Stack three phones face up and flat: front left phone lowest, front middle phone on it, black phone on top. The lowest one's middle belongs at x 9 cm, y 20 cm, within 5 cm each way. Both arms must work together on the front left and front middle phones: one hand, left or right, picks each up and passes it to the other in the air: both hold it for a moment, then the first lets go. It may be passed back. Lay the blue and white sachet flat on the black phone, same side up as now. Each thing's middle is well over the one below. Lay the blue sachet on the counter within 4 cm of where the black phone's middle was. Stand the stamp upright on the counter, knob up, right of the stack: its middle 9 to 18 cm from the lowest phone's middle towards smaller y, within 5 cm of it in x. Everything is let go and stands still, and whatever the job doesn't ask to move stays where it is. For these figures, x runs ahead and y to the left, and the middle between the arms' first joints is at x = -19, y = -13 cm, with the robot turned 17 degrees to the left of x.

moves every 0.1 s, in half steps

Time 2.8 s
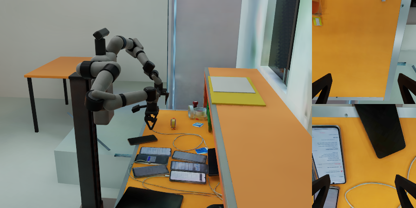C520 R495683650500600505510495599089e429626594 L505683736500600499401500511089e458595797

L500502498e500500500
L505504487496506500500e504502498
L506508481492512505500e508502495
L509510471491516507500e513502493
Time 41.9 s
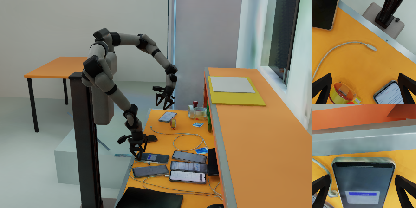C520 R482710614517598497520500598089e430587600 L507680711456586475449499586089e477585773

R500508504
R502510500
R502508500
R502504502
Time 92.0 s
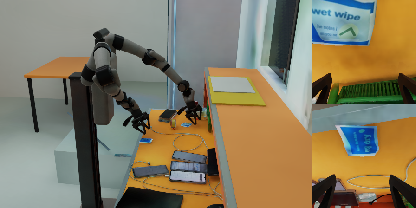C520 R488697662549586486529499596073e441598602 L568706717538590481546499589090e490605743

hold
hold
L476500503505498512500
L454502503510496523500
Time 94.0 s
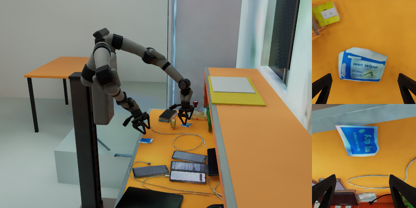C520 R488697662549586486529499596073e441598602 L550708719510599497541499591090e490603740

L501496494
L502496496
L499498494
L500498496
hold
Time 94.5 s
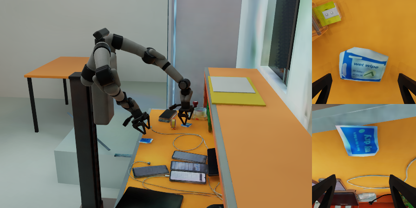C520 R488697662549586486529499596073e441598602 L550708719510599497541499591090e490603740

hold
L502504496500504500500
L501508494500506502500
L503510494500508502500
L498514496500506502500
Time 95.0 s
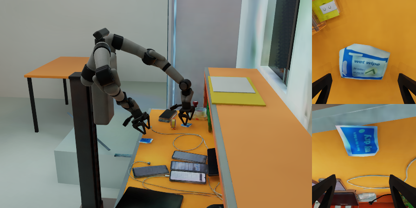C520 R488697662549586486529499596073e441598602 L551708718510599497544499590090e490604738

L498514496500506502500
L500510498
L500512498
L498512498
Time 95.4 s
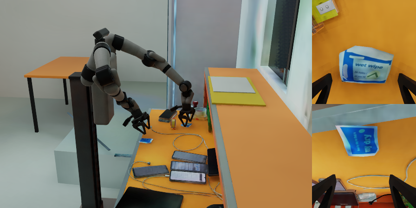C520 R488697662549586486529499596073e441598602 L551710717509600497545499589090e490606736

L496510500
L498508502
L500506502
L500506502
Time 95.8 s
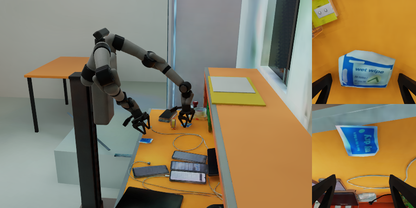C520 R488697662549586486529499596073e441598602 L551712718509600497545499589090e490607736

L500506500
L500506500
L500500500
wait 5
L500500502500500500495
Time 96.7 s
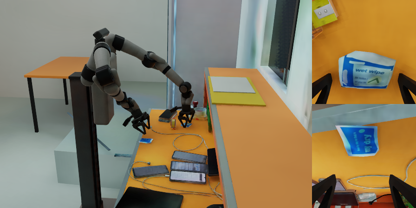C520 R488697662549586486529499596073e441598602 L551712718508600497545499589089e490608736

L500500500500500500495
L500500500500500500495
L500500500500500500495
L500500500500500500495
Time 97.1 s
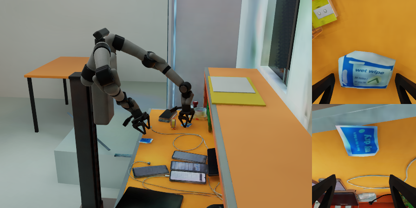C520 R488697662549586486529499596073e441598602 L551712718508600497545499589081e490608736

L500500500500500500495
L500500500500500500495
L500500500500500500495
L500500500500500500495
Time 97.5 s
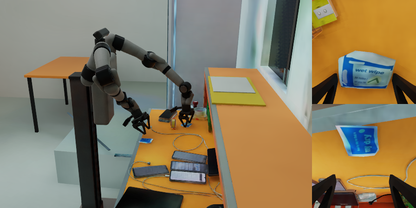C520 R488697662549586486529499596073e441598602 L551712718508600497545499589073e490608736

L500500500500500500495
L500500500500500500495
L500500500500500500495
L500500500500500500495
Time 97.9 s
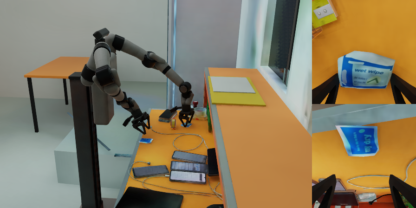C520 R488697662549586486529499596073e441598602 L551712718508600497545499589069e490608736

L500500500500500500495
L500500500500500500507
hold
hold
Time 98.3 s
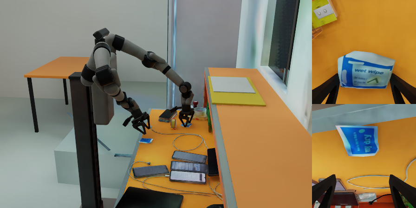C520 R488697662549586486529499596073e441598602 L551712718508600497545499589068e490607736

hold
L500488500
L502474502
L501450510
L503428528
